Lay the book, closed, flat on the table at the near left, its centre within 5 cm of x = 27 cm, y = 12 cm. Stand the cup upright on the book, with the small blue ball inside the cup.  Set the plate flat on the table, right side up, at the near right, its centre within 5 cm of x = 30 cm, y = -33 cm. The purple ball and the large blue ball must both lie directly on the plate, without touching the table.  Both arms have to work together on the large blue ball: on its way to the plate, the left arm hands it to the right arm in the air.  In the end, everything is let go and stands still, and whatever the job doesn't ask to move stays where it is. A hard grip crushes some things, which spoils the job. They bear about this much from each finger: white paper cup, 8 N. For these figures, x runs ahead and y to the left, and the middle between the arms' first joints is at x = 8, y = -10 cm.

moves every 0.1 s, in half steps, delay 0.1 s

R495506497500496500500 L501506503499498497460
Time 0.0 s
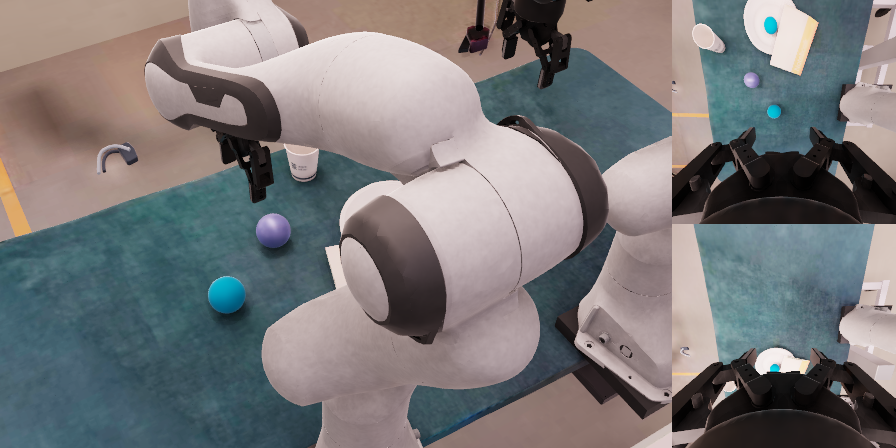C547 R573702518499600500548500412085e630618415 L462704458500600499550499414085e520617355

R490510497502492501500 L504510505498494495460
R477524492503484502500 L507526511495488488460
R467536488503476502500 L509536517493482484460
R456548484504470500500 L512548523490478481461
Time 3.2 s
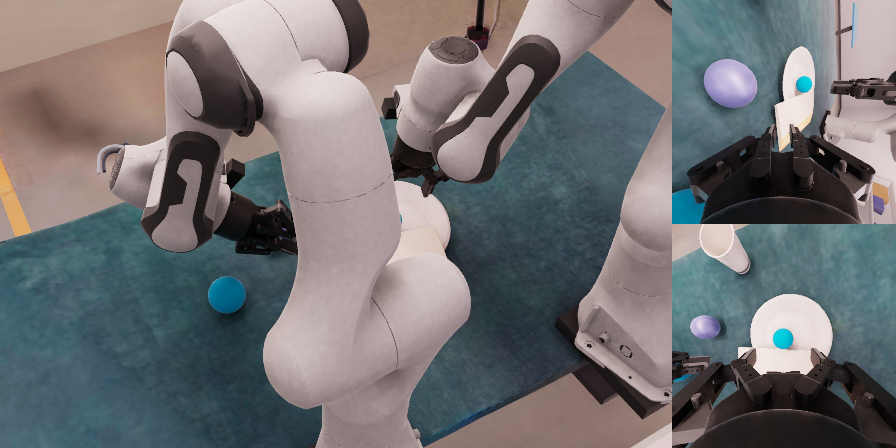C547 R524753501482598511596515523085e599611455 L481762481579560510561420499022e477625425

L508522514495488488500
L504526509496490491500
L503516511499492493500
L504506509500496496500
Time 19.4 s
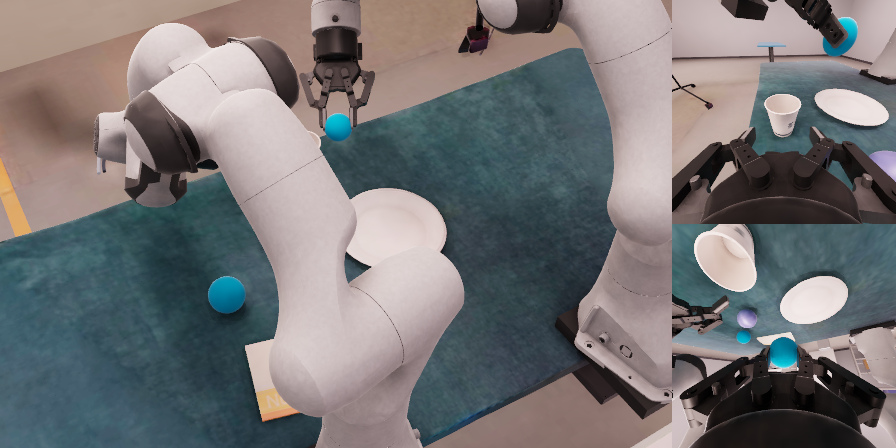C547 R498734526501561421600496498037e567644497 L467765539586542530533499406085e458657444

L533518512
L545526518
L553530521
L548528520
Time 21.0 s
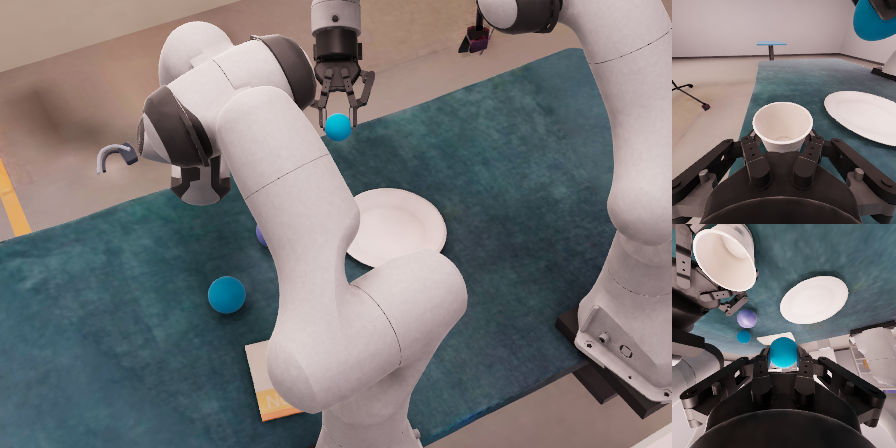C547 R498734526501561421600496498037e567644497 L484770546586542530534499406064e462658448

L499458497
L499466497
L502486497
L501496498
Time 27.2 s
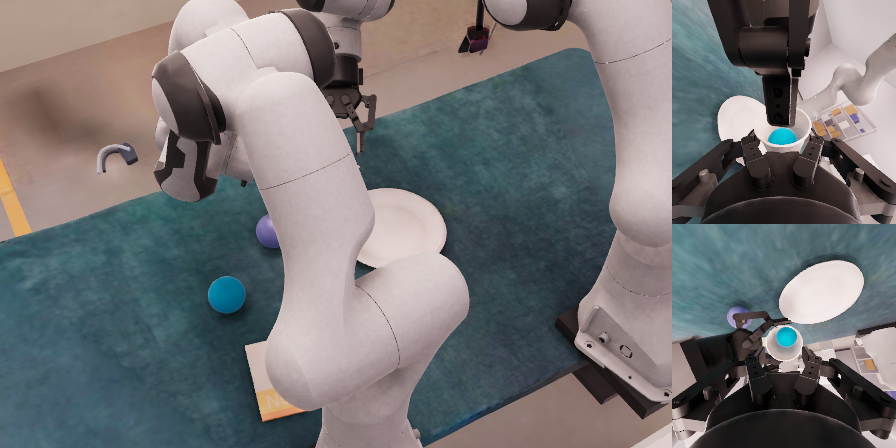C547 R498740516501562421600496498059e567640493 L502752505595525483510421439064e468645443

R500472525
R501492507
R499508493
R498504496
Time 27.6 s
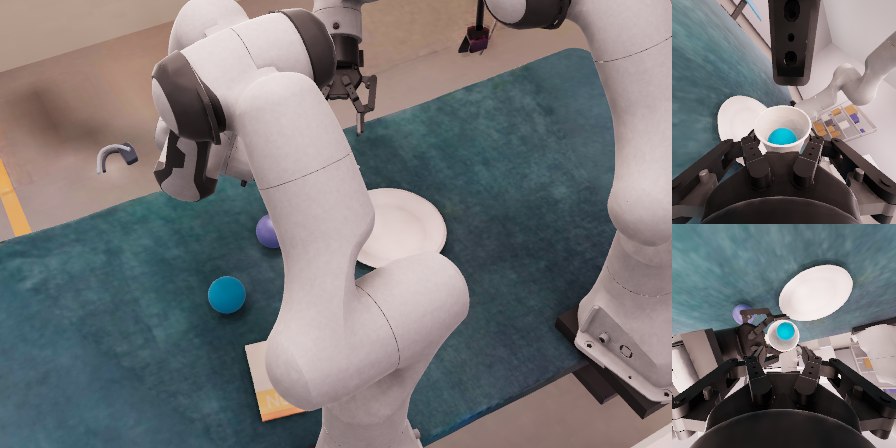C547 R498735521501561421600496498059e568641494 L502752505595525483510421439064e468645443

hold
hold
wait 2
R519512499506500510464 L496504470511502501500
R535522499511500520464 L492508440520502502500
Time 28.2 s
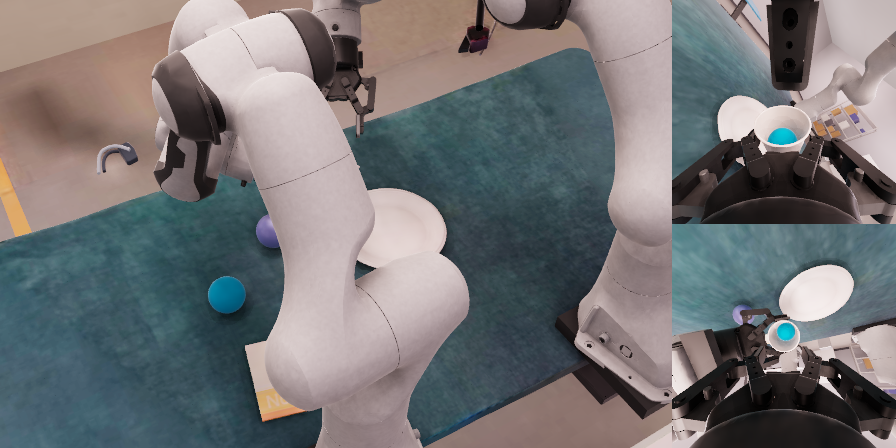C547 R498735521500562421600497498057e569640493 L502752504595525483509422438064e468644442

R543524497513502521467 L490508428520502505500
R540522495510502522477 L489506430520500505500
R536526497512502523486 L492508433525502505500
R541530496512504523500 L493510427523502504500
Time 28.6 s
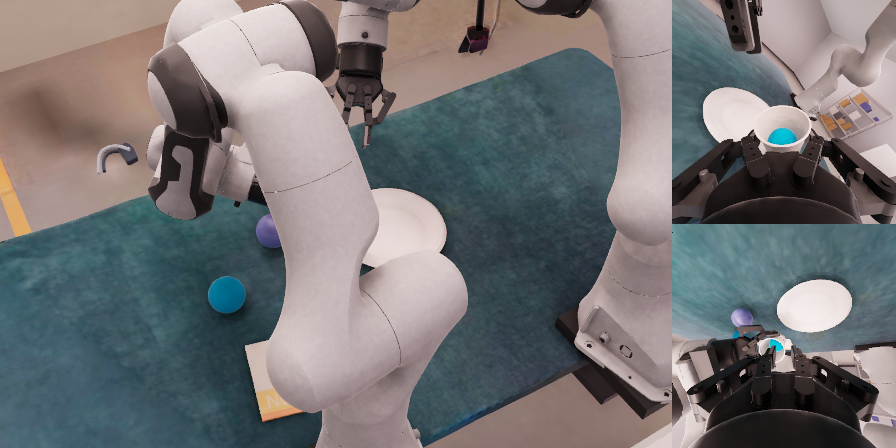C547 R506740521490568427599513499024e575632489 L500754491595529486510432427064e469638436

R544526495512502523500 L491508426523502504500
R541524496512502523500 L490506428525502505500
R540526498512502523500 L492508429523502504500
R542528499514502524500 L491510426523502504500
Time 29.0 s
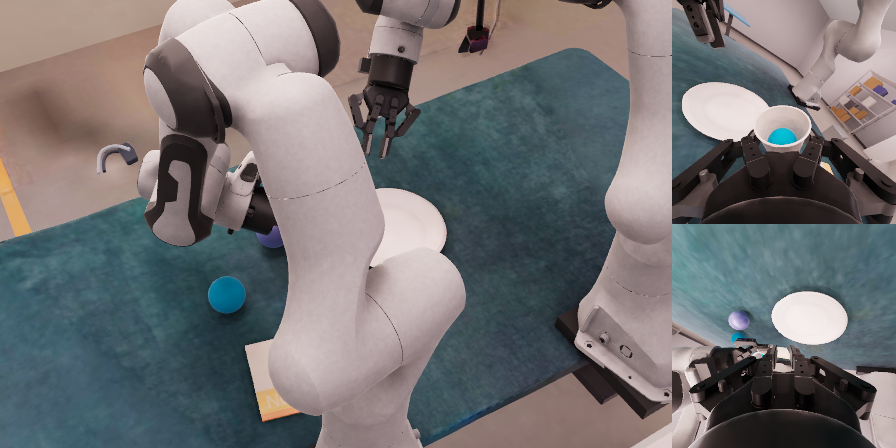C547 R515745520478571433596529499022e582625485 L498755477594533490510446416064e470632430

R540526498514502524500 L490510428523504504500
R539524497512502523500 L492508429522502506500
R540524495512502523500 L493506427522502506500
R542526499514502524500 L491508426525502505500
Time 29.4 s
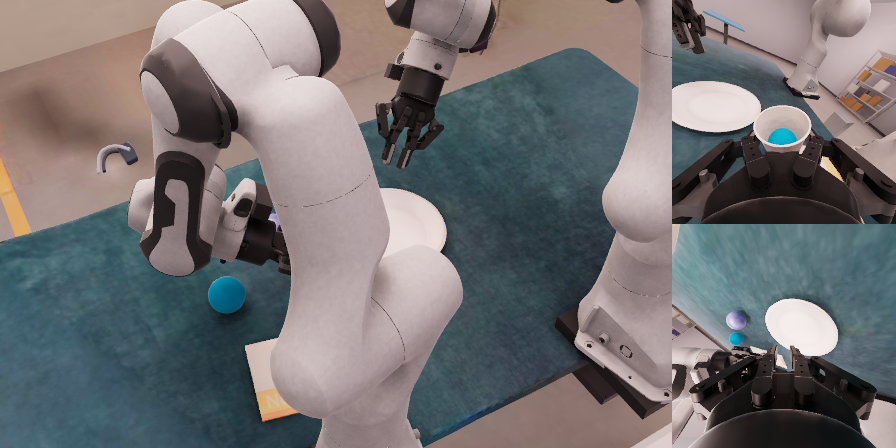C547 R524751520465572440589545502022e587622483 L496757463593537495510461408064e470627423

R539524499512502523500 L491508426523504504500
R540524498512502523500 L490510428523502504500
R538524501514502524500 L490508428525502505500
R540526498512502523500 L493508427523502504500
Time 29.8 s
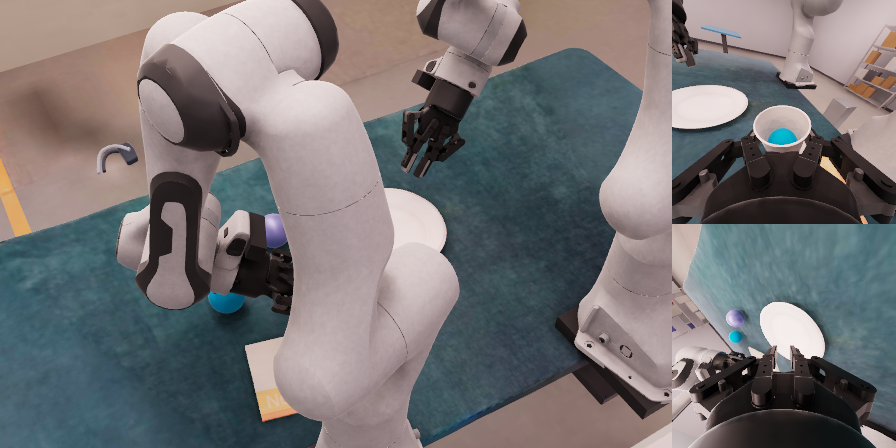C547 R533756520453571447581559506022e591620482 L494759449592539500509478403064e470623417

R540524498512502523500 L491508426523504504500
R538524501514502524500 L490508428523504504500
R539526499512502523500 L492508429523502504500
R547532499514502528500 L496518454514502503500
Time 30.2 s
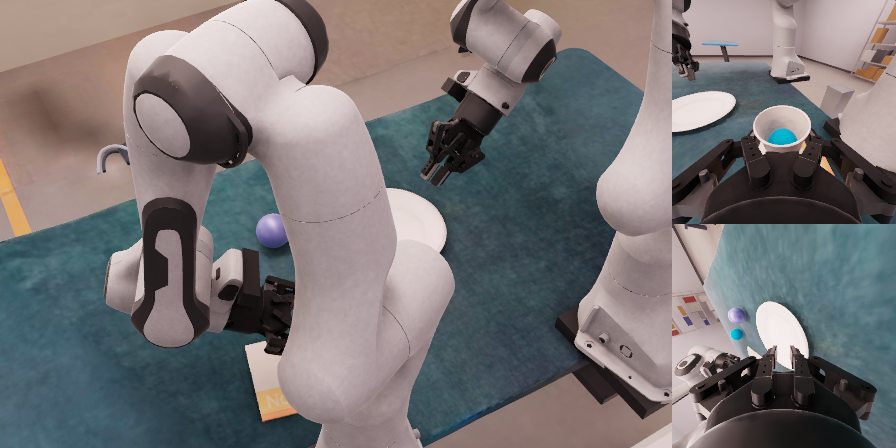C547 R542761520440566455570571512022e595620484 L492761435591541506508495400064e469622412

R553534500516502532500 L499530481
R538524501510502522500 L502526501
R535522499511500520500 L503522502
R533524503516500525500 L500520500
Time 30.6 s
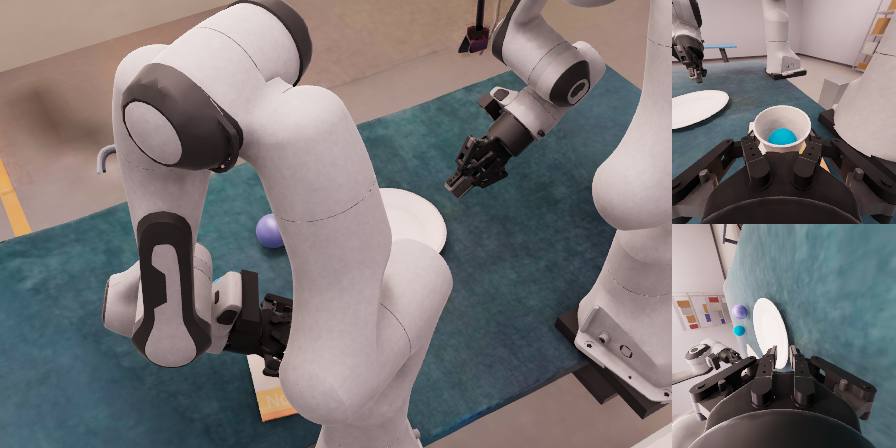C547 R551767519429558461556581519022e598623491 L492765431591541506507499400064e465624412

R534522501510504519500 L501526498502500501521
R520512502502502508500 L501528498500500500521
R488494505 L500516500500500500517
R484496500 L497502501502500501508
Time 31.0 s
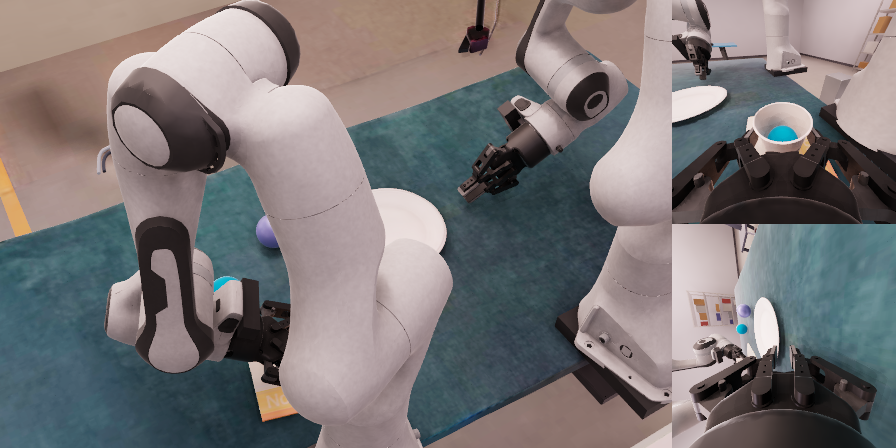C547 R556770519422553465547585523022e601626496 L492770431591541507508499400081e462627414

R503502499 L478486499
R505502503 L463474497
L456458493
R497502498 L465456492
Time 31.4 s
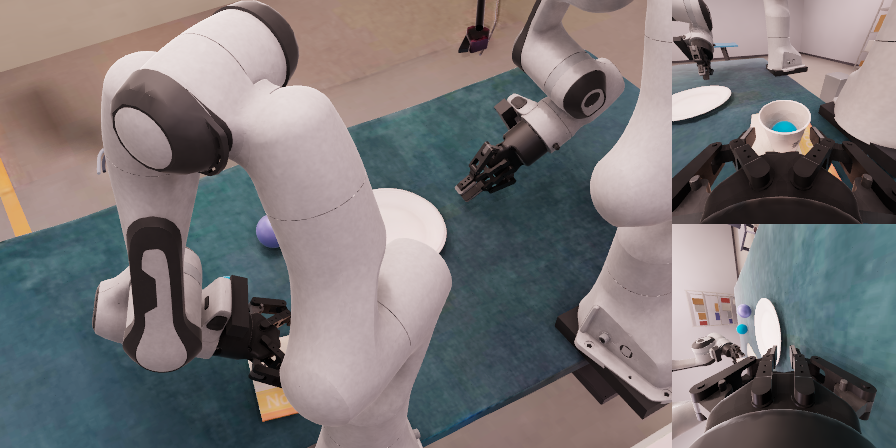C547 R556770519423553465548585523022e600626495 L486767431591542508508500400085e463626412

L476462493
L484478496
L493480496
L500480496
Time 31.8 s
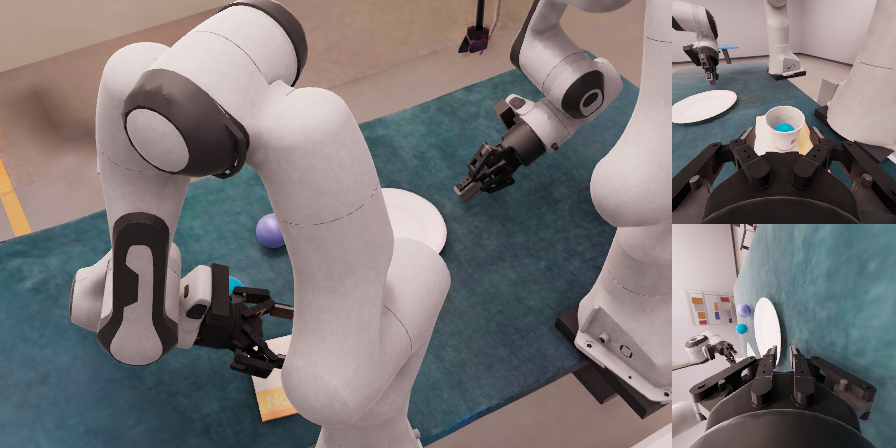C547 R556770519423553465548585523022e600626495 L481760431591542507508500400085e466622408

L502476497
L503480495
L503486495
L501486494
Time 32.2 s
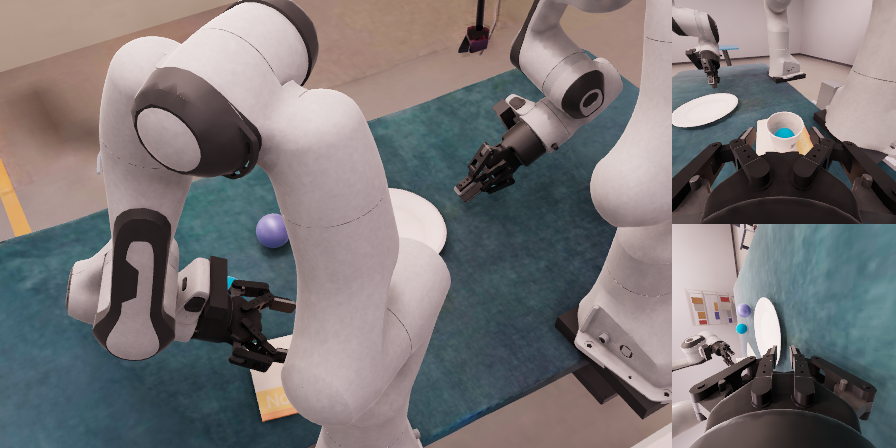C547 R556770519423553464548585523022e600626495 L481756431591541507508500400085e469620406

L500484496
L503484495
L503492495
L503498495
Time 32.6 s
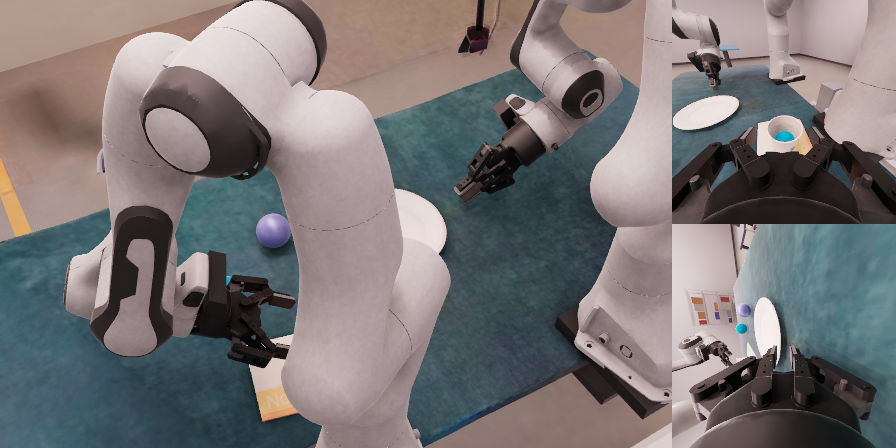C547 R556770519423553464548585523022e600626495 L481753431591541507508500400085e471619405

L500502496
L500502496
L500502496
hold
hold
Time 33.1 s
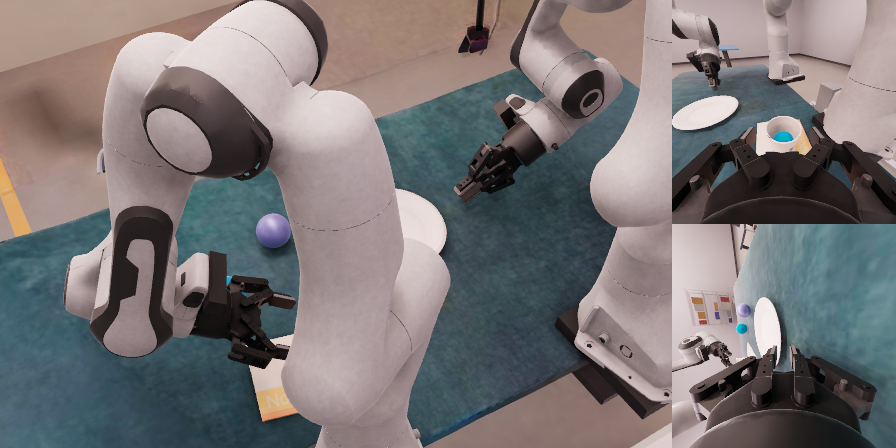C547 R556770519423553464548585523022e600626495 L481753430591542507508500400085e472618404

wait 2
R496502500 L477502519495498509500
R494504499 L455504539489494519500
R494504499 L450500548490494522500
R490510497 L456498544491496520500
R487514495 L453504542490494522500
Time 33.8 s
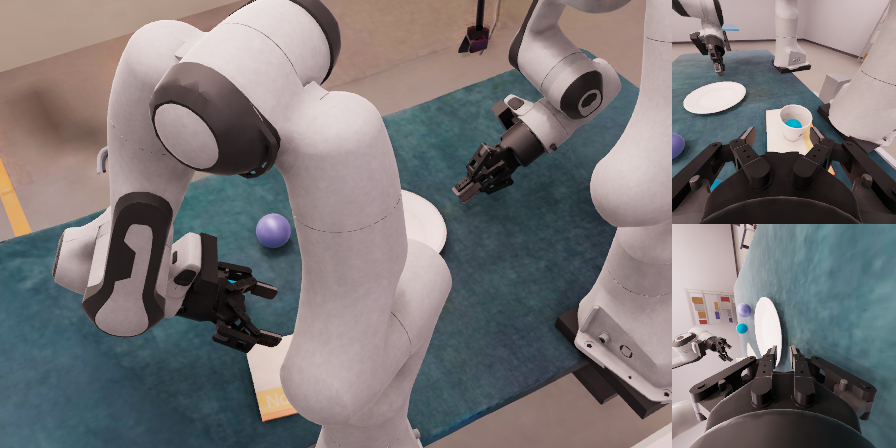C547 R555770519423553464548585523022e599626495 L473754437585553507511495401085e474617404

R483518493 L449504545490494522500
R482516495 L453500547490494522500
R481516496 L450502543488494521500
R481514496 L451502541488494521500
